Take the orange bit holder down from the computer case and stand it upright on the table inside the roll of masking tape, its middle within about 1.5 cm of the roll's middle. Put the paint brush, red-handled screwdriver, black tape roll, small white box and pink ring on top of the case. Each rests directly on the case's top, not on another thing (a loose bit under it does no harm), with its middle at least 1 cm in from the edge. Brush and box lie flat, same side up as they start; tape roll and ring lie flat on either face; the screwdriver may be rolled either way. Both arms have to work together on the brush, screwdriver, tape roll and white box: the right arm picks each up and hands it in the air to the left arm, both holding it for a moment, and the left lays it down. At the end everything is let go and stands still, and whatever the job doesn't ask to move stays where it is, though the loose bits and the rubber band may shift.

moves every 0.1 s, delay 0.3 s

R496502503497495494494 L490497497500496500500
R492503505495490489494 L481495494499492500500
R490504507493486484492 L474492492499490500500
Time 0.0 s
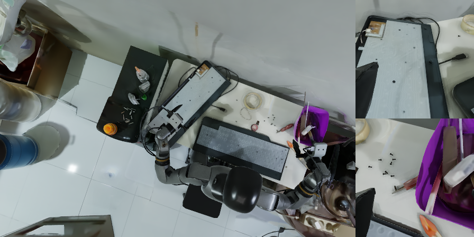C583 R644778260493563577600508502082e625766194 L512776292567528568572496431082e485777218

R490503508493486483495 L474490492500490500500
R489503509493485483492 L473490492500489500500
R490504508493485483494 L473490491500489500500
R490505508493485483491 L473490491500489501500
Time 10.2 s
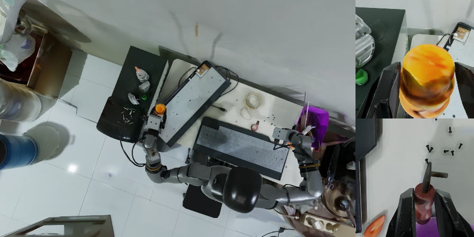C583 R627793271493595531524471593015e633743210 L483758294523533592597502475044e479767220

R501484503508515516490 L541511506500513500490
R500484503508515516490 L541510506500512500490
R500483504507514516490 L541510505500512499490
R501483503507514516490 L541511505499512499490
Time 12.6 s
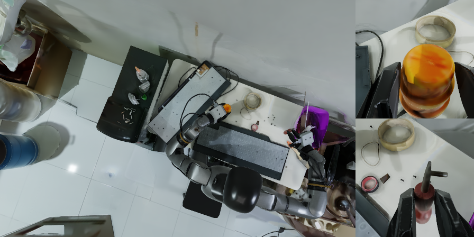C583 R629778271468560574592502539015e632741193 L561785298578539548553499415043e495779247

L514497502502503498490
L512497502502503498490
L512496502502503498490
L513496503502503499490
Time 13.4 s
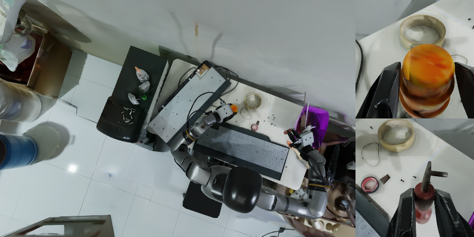C583 R629778271468560574592502538015e632741193 L569789298582540542546498411043e500780250

L505491503503501498490
L505491503503501498490
L504492503
L503494502
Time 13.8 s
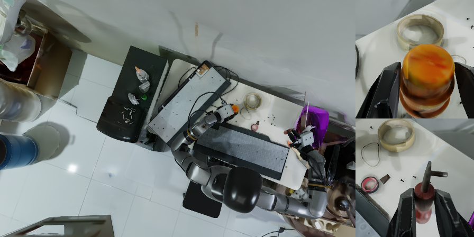C583 R629778271468560574592502538015e632741193 L570790298582540541546497411043e501780250

L502496501
L502498500
hold
hold
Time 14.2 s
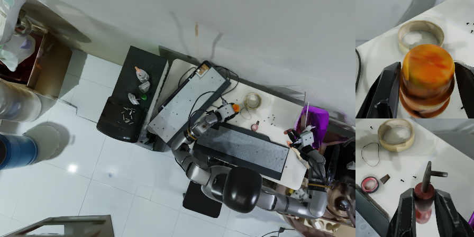C583 R629778271468560574592502538015e632741193 L571788298583538541545499411043e501780251

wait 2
L513501506
L527502512
L535506516
L534510517
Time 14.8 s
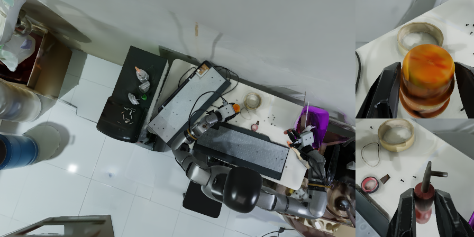C583 R629778271468560574592502538015e632741193 L572788299583537541545499411043e503780252

L534511517
L533510518
L534511518
L534512518
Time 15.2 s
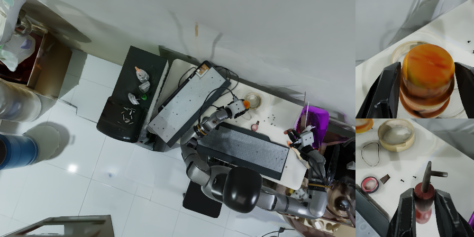C583 R629778271468560574592502538015e632741193 L585788304584536540544498410043e513779257

L525511513
L513517508
L506522504
L505520501
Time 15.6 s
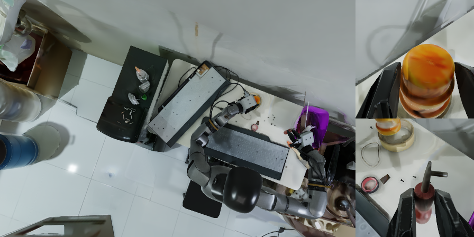C583 R629778271468560574592502538015e632741193 L598790310583537541545498411043e525777261

L503517500
L502512499
L502509498
L501505498
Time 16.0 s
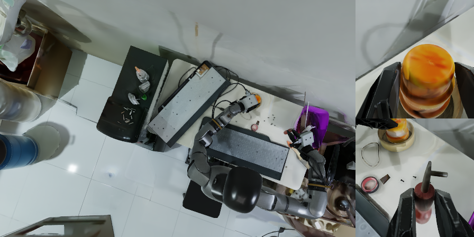C583 R629778271468560574592502538015e632741193 L600797312582538542546499411043e529776261

L502502498
L502501498500501500521
L502501498500501501521
L502501498499501501518
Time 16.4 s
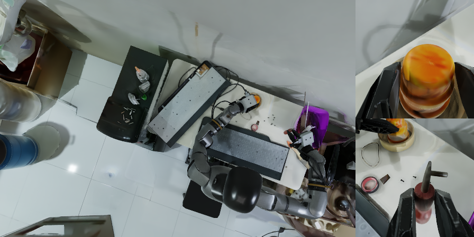C583 R629778271468560574592502538015e632741193 L600800312582538542546499411043e530776261

L502500497
L502500498
L501499499
hold
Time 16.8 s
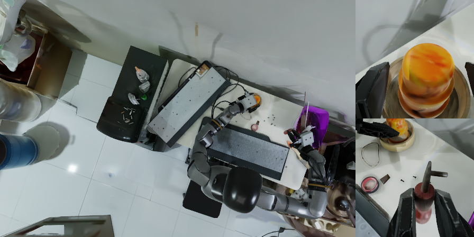C583 R629778271468560574592502538015e632741193 L600800312582538542546499411063e530777260

R487498503502497506490 L490492494
R473495506505493512490 L480486489
R463494509507491517490 L474481484501501497500
R461493510507491518490 L474479482502502496500
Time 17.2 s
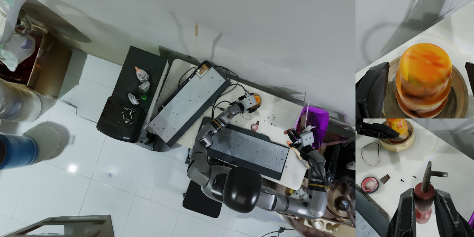C583 R629778271468559574592502538015e632742193 L600800311583539541545499411063e529777260

R461494509506491518490 L474479480506505492490
R460495508506491519490 L474480479509508488490
R460497508506492519490 L475481478511510485486
R459497508506492519490 L475479478513511484490
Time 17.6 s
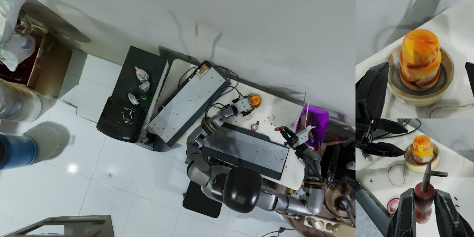C583 R617776275452546575587515547015e632747195 L591795306584537540543501410061e518780257

R458498509506493519490 L473479477513512486488
R457498509506493520490 L470481476512513487492
R469499505504495514490 L479486484508509491500
R472499505504495513490 L480488485506508493500
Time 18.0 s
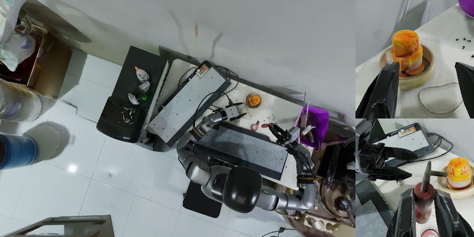C583 R604775278437527573577531556015e631756198 L581791298593519533532506405044e507783250

R473500505504496513490 L478491485505508495500
R471500506504495514490 L476493485505508496500
R480500503503496508490 L484493491504505496500
R483501502502497506490e490514506 L486496493502504497500
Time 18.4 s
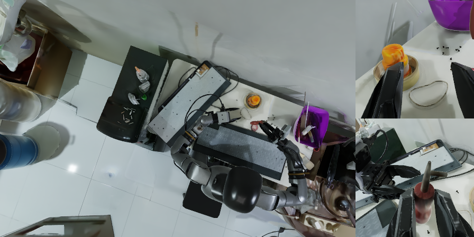C583 R593774281430510570567541561015e627763201 L574786291597507521520513403039e500782246

R482501501502497506490 L485499494501503498500
R482500502502497506490 L485499494501503499500
R486501501502497505490 L486499495
R486500501502497505490 L488500496500501499500
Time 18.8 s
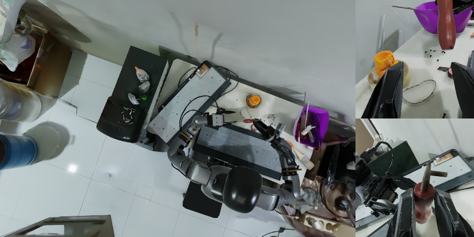C583 R587774282428499569560547564015e624769204 L569784287599502512512517402039e497781243

R485500500502496504490 L489499496501502499500
R485500500502496504490 L489498496
R485500500502496504490 L488500497500501499500
R487499500502497503490 L490501497
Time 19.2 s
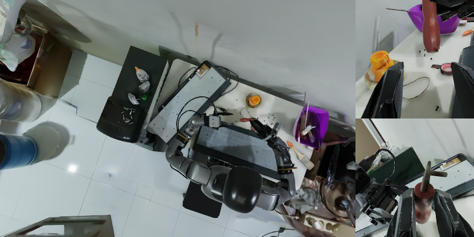C583 R584775283427493568557549566015e621772205 L566784284600502509508519402039e495781242

R489499499501497502490 L493500500
R491499498 L494502502
R492499498 L494502502
R492499498 L495503502
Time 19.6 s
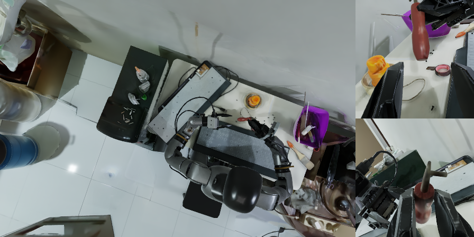C583 R581775284427489567554551567015e619774206 L564782282600500504504521402039e494780242

R492499498 L495502502
R494499499 L496502502
R496499499 L497501501
R497499499
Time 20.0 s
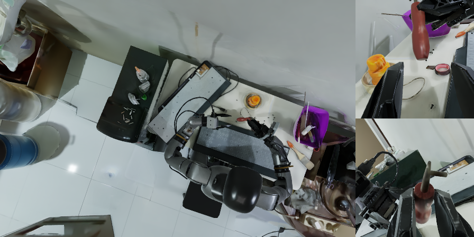C583 R581775284427488567553551567015e619774207 L564783282600500505505521402039e493780241

hold
hold
hold
hold
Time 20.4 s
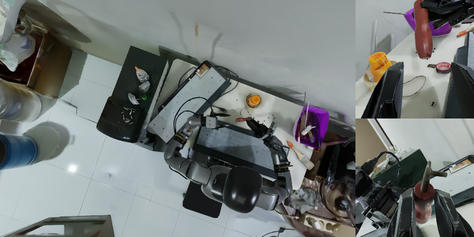C583 R579775284426488566552551568015e619774207 L563783283600500506506520402039e493780241

hold
L509499500
L517498501499499500500
L519499500
L517501499
L514501500499499501500
